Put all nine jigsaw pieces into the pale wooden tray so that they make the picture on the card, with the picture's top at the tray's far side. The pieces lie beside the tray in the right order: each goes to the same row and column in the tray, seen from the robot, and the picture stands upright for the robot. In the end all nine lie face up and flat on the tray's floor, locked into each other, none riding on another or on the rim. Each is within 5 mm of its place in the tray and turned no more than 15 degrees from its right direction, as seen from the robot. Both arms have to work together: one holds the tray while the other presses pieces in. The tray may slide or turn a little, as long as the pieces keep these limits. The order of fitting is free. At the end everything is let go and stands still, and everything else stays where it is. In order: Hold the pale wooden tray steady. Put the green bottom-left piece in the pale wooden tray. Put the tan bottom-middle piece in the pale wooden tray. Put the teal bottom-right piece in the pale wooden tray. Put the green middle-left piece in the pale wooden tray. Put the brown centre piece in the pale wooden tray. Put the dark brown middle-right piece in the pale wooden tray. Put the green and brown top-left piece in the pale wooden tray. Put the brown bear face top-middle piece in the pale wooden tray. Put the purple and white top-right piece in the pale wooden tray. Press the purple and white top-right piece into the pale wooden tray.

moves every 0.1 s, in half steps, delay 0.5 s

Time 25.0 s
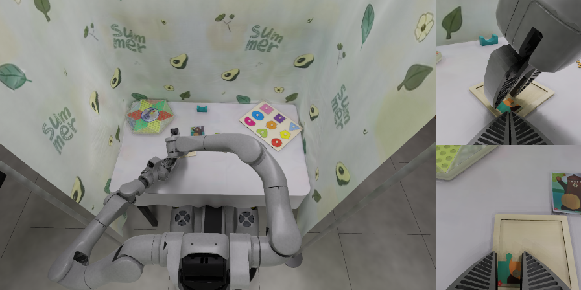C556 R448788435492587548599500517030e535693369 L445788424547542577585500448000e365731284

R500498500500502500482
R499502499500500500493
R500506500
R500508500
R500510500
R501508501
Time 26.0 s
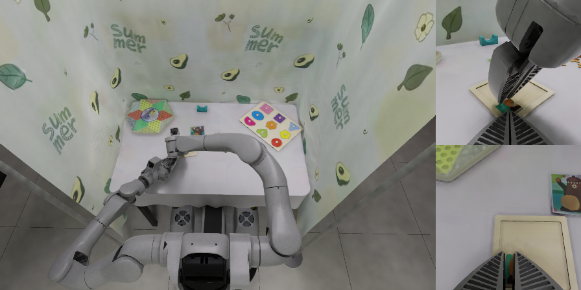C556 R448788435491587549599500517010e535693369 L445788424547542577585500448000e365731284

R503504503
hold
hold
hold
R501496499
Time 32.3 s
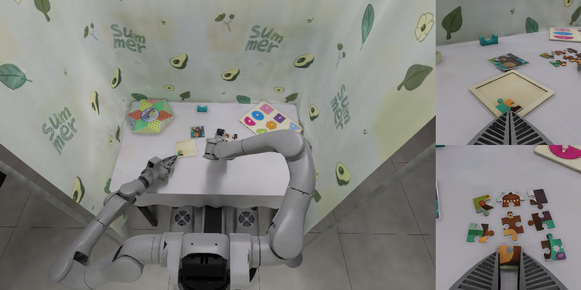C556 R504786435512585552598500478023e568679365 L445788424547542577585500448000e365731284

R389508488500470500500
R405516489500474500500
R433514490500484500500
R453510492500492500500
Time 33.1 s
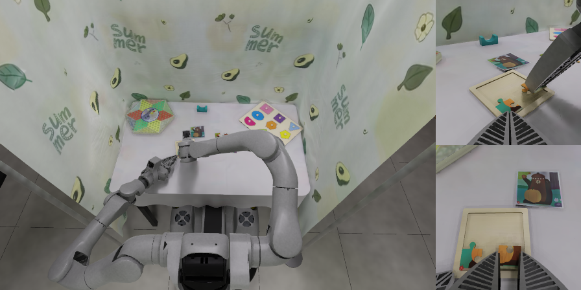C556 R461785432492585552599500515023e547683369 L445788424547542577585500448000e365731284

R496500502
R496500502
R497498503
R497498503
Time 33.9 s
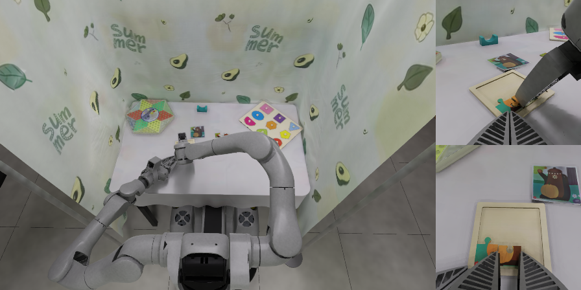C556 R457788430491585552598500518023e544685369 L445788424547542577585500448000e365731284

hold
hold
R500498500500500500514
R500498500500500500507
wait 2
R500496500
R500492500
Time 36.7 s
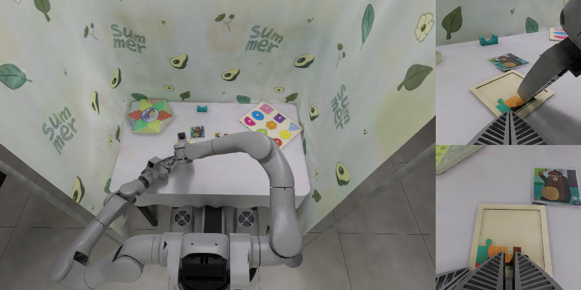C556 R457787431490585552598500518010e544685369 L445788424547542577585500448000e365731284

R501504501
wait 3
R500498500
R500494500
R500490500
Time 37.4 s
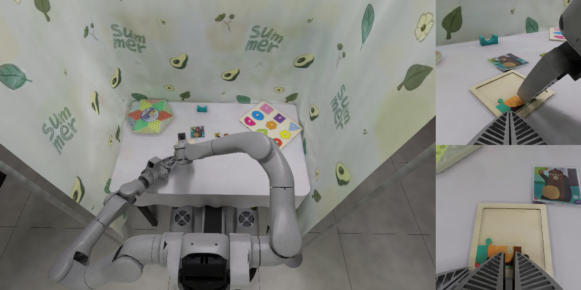C556 R457788431490585552598500518010e544685369 L445788424547542577585500448000e365731284

R500486500
R528482501500502500500
R554480500
R592476505499510501500
R619474508499514501500
R635478509499518501500
R638484509499520501500
R638488509499520501500
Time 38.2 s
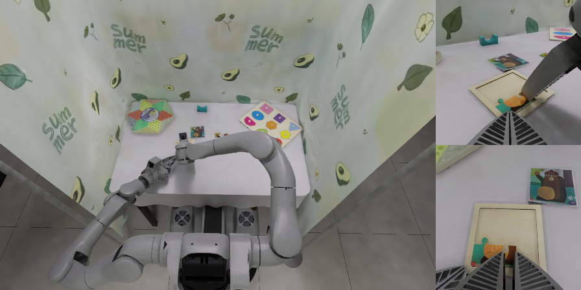C556 R460787430491585552598500518010e547683369 L445788424547542577585500448000e365731284

R636490508500518500500
R625498508500518500500
R615504507499516501500
R585506507499512501500
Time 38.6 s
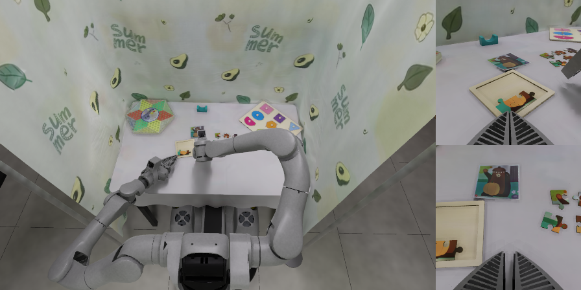C556 R484784431496586551600500508010e564678366 L445788424547542577585500448000e365731284

R558506504499510501500
R526502502
R507498501
R501496501
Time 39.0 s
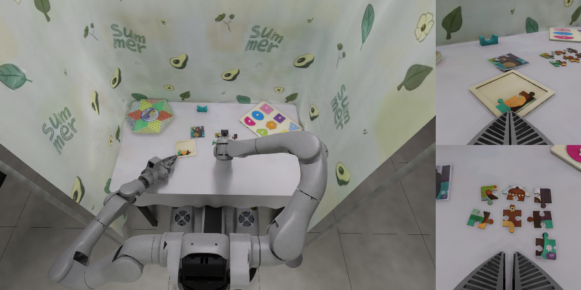C556 R511785431503587550600499496010e580676359 L445788424547542577585500448000e365731284

R500494503
R500494503
hold
hold
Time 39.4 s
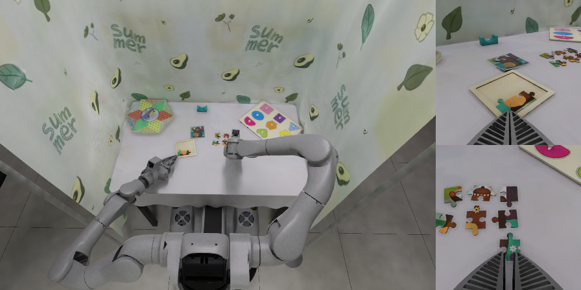C556 R521787432505587549600500490010e587676355 L445788424547542577585500448000e365731284

hold
hold
R500504506500500500523
R501508511500500500523
R499510510500500500512
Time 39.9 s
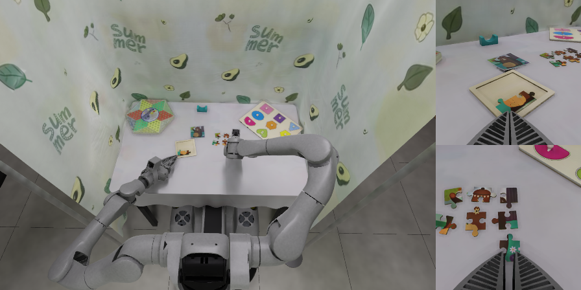C556 R521787432505587549600500490010e587676355 L445788424547542577585500448000e365731284

R499512507
R499510504e489492503
R499510501e489488503
R501506501
R501504501
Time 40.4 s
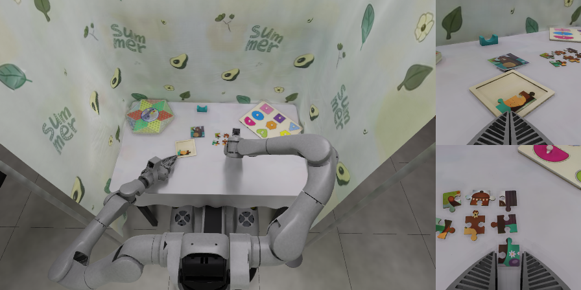C556 R522787434505587549599500490031e587676355 L445788424547542577585500448000e365731284

R501504499
R501506499
R501506499
R501506499
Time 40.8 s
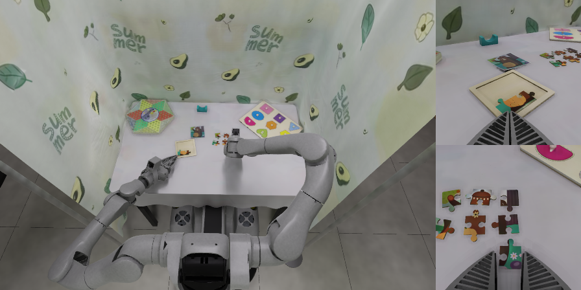C556 R521788435505587549600500491031e585676356 L445788424547542577585500448000e365731284

R503506497
R503506497
R500504497
hold
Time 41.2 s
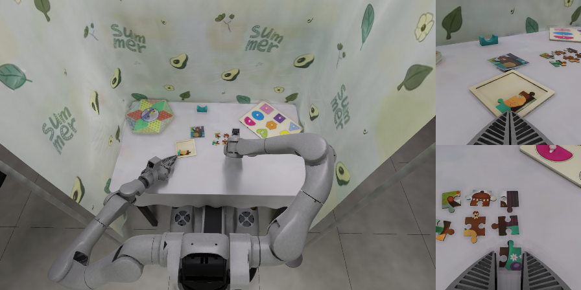C556 R522789435505587550600500490031e585676356 L445788424547542577585500448000e365731284

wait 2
R500502500500500500495
R500504500500500500495
R500502500500500500494
R500502500500500500494
R499502501500500500494
R500498500500500500494
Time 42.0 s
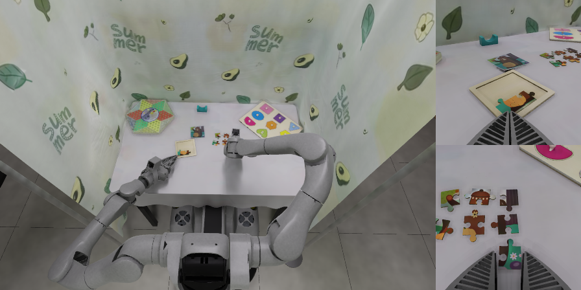C556 R522789435505587550600500490031e585676356 L445788424547542577585500448000e365731284

R501496499500500500494
R501496499500500500495
R503498500500500500495
R501498501500500500507
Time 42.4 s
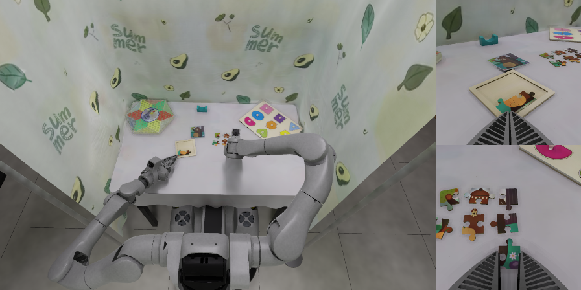C556 R522789434505587550599500490022e585676356 L445788424547542577585500448000e365731284

hold
hold
hold
R501492501
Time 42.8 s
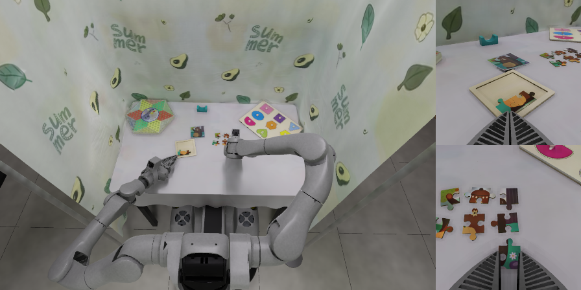C556 R522789434505587549600500490021e585676356 L445788424547542577585500448000e365731284

R500484500
R477474501
R452468499500496500500
R415472498500488500500
R392482497500484500500
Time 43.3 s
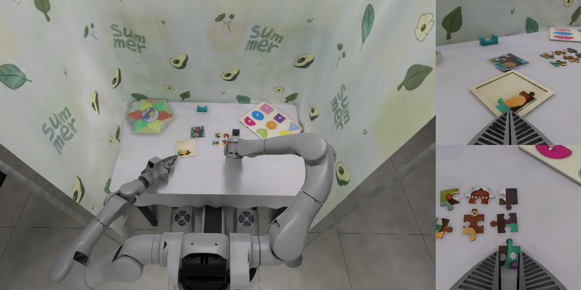C556 R522789434505587549600500490021e585676356 L445788424547542577585500448000e365731284

R375496492500482500500
R368504491500480500500
R365506488499478499500
R365508488499480499500
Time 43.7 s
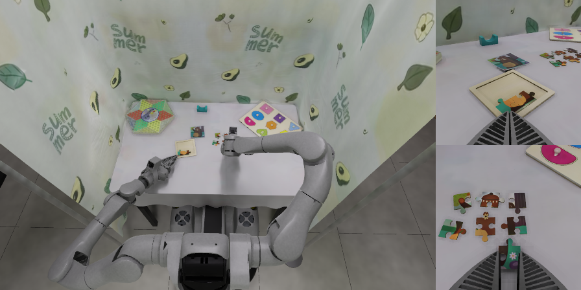C556 R516784434504587549600500491021e582674357 L445788424547542577585500448000e365731284

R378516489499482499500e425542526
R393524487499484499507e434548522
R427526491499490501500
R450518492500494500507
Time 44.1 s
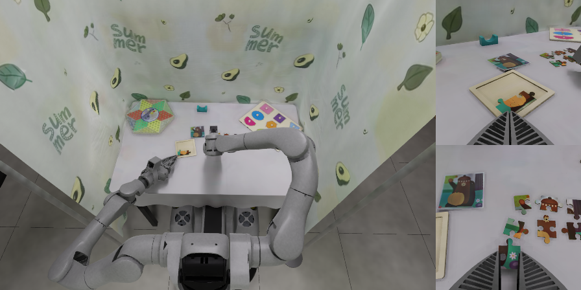C556 R491782434498587550600501504021e568675364 L445788424547542577585500448000e365731284

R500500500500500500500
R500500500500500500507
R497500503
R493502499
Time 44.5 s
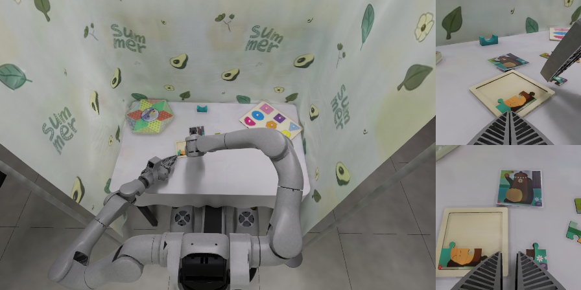C556 R470784433493587549599500514016e554681368 L445788424547542577585500448000e365731284

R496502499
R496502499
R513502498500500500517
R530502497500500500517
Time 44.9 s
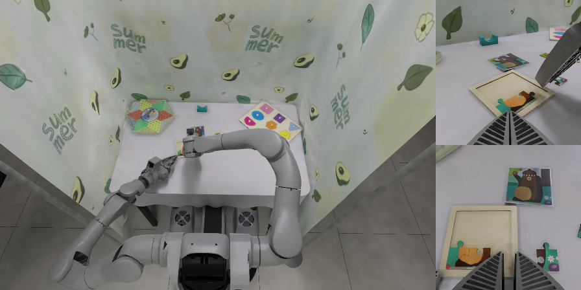C556 R467785433492587549599500515013e552682369 L445788424547542577585500448000e365731284

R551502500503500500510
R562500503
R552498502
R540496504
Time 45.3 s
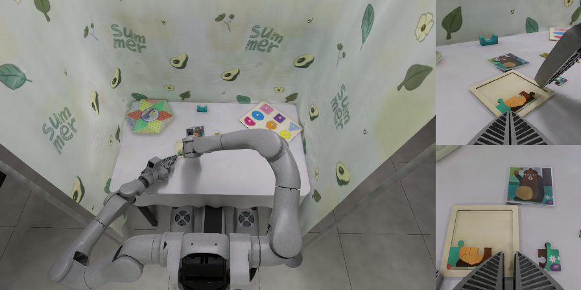C556 R467786432492587548599500515016e552683369 L445788424547542577585500448000e365731284

R520496505
R507496507
R500496506
R500496506
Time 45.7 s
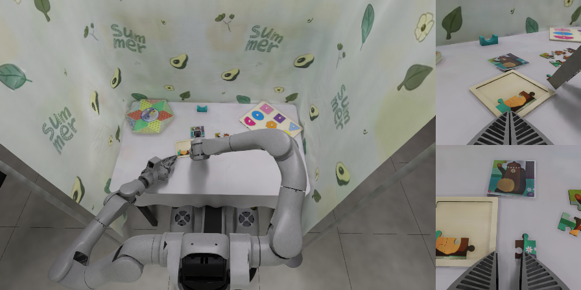C556 R477787431493587548599500516028e559681368 L445788424547542577585500448000e365731284

R500496506
R500496506
R502498504
hold
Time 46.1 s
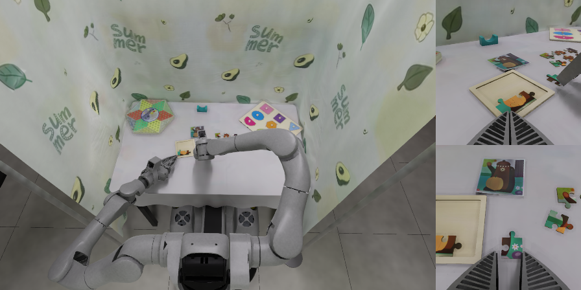C556 R480787431493587549599500515028e563680367 L445788424547542577585500448000e365731284

hold
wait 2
R502502507501500499505
R504506514501500499505
R499508513
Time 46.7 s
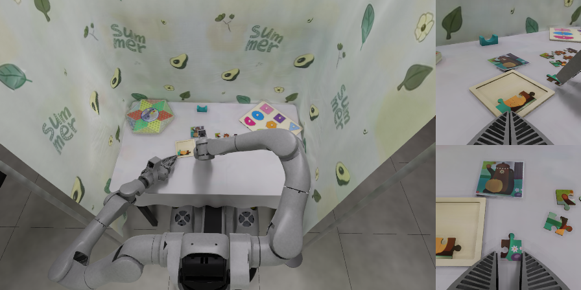C556 R481787431493587549599500515028e563680367 L445788424547542577585500448000e365731284

R497512506
R497512500
R500512497
R500512497
R500510497
R500508494
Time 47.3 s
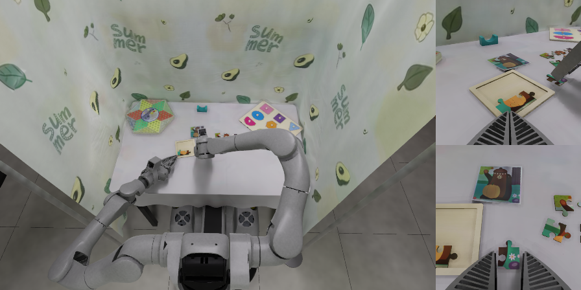C556 R481787434493586550599500514032e563680367 L445788424547542577585500448000e365731284

R500508494
R498506496
R498506496
R498506496
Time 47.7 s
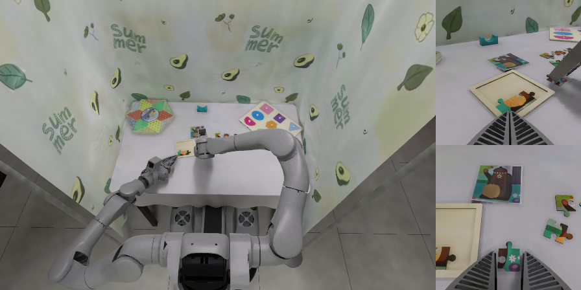C556 R481788435493586550599500515032e562681367 L445788424547542577585500448000e365731284

R498504496
hold
hold
hold
hold
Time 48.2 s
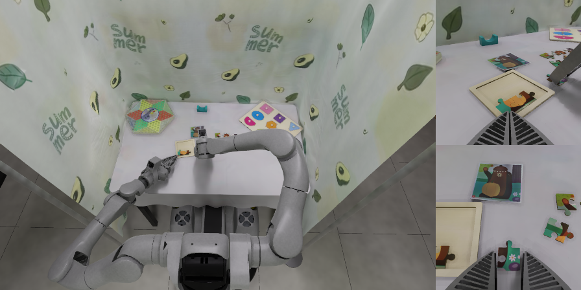C556 R481789435493586550599499515032e562682367 L445788424547542577585500448000e365731284

hold
hold
R500502500
hold
hold
hold
R501502501
hold
hold
hold
hold
hold
R500504500
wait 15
R501504501499502501495
R501504501499502501495
R501500499500502500494
R503498497500502500494
R501498499500500500494
R501498499499500501494
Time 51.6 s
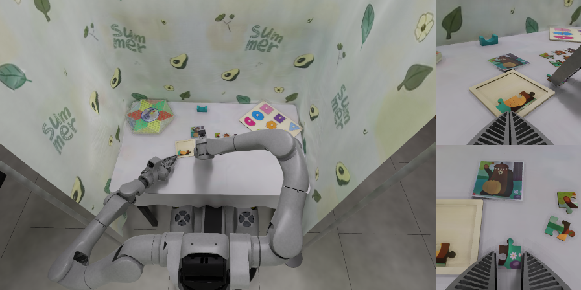C556 R481789434493586550599499515031e562682367 L445788424547542577585500448000e365731284

R501498499499500501494
R501498499500500500495
R499498499500500500507
hold
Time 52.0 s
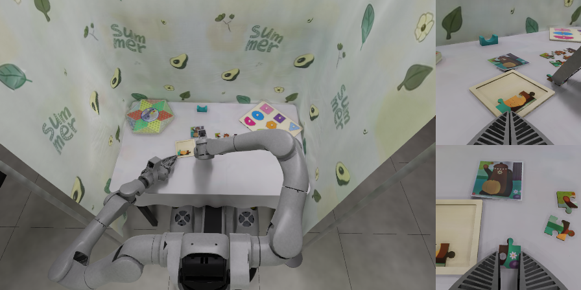C556 R481789434493586550599499515022e562682367 L445788424547542577585500448000e365731284

hold
R500494500
R500490500
R500486500
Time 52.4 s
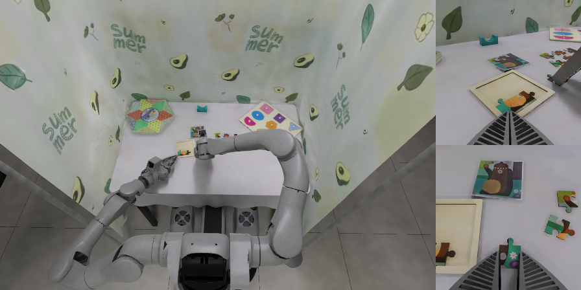C556 R481789434493587549599500515021e562682367 L445788424547542577585500448000e365731284

R499484499
R479476497
R462470495500498500500
R434482492500494500500
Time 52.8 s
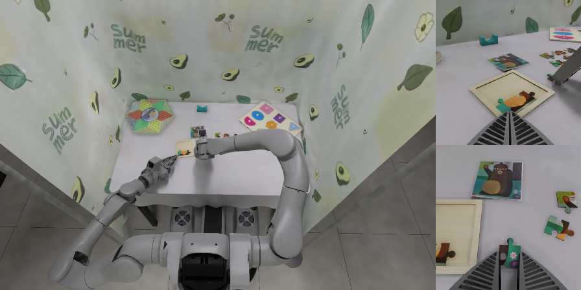C556 R481789434493587550599500515021e562681367 L445788424547542577585500448000e365731284

R417496487500492500500
R431514486500494500500
R454524488
R477518493
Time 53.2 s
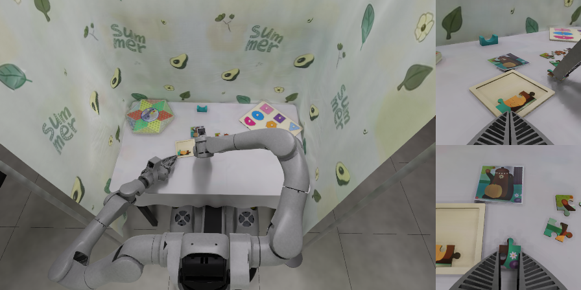C556 R479785434493587549599500515021e561680367 L445788424547542577585500448000e365731284

R489510498
R494506500
R496504502
R496504502
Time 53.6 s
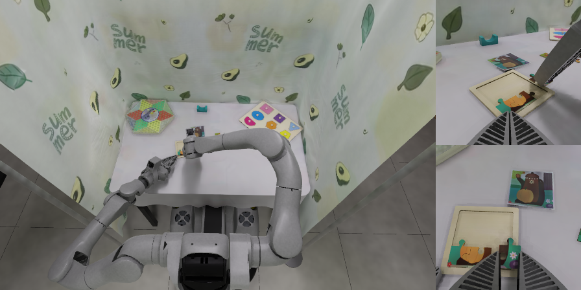C556 R467785432491586550598499519021e552681368 L445788424547542577585500448000e365731284

R497504503
R497502503
hold
R499502504
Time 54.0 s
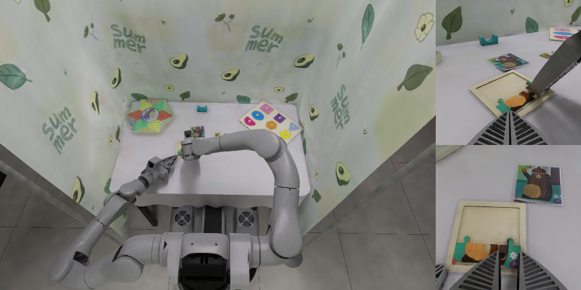C556 R465787431491587549598499519021e550683369 L445788424547542577585500448000e365731284

R499502504
hold
hold
hold
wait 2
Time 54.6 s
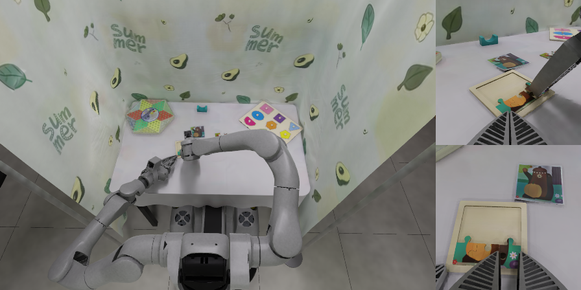C556 R464787431491587549598499519021e550684369 L445788424547542577585500448000e365731284

R499500499
hold
hold
hold
hold
hold
hold
hold
hold
R500500500
R501500499
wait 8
R500498503
hold
hold
hold
hold
hold
hold
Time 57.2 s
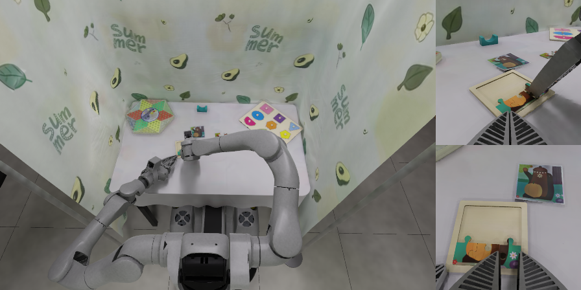C556 R464788432491586549598500519021e550684369 L445788424547542577585500448000e365731284

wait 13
R500502500500498500514
R500502500500498500508
hold
hold
hold
hold
hold
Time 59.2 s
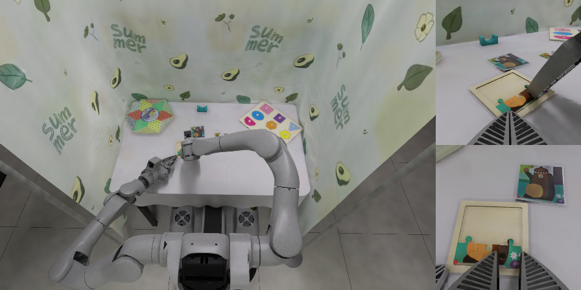C556 R464788432491587549598500519028e550684369 L445788424547542577585500448000e365731284

hold
R500498500
R500496500
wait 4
R499500499500500500482
R499500499500500500482
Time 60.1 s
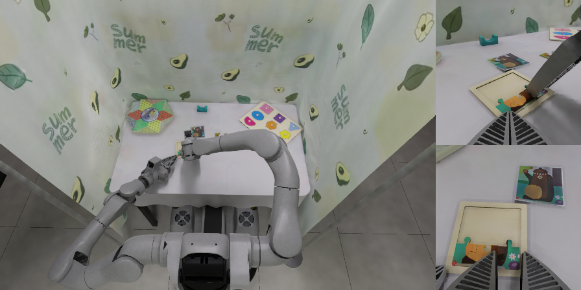C556 R464787432491586549598499519029e550683369 L445788424547542577585500448000e365731284

R499502499500500500493
R499506499
R499506499
R500508500
R499506501
R499504501
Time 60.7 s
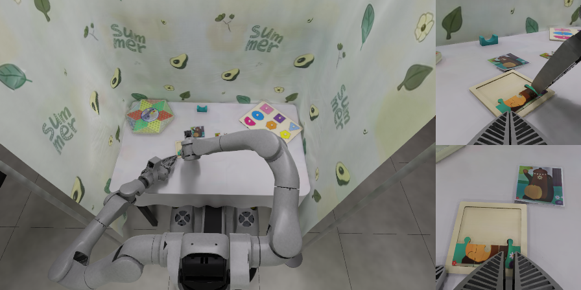C556 R464787432491586549598499519010e550683369 L445788424547542577585500448000e365731284

hold
hold
hold
hold
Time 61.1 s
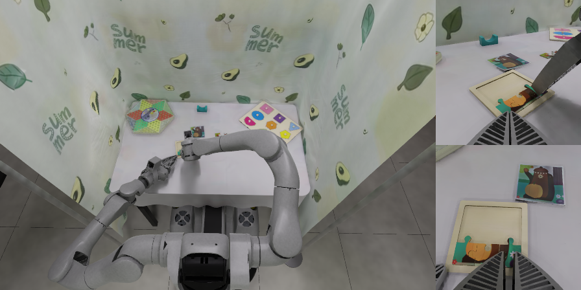C556 R464788432491587549598499520010e550684369 L445788424547542577585500448000e365731284

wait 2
R500498500
R500494500
R500490500
R500486500
R523482507500506500500
R543478515500512500500
R576478529501524501500
R601484540504534501500
R607496543504538501500
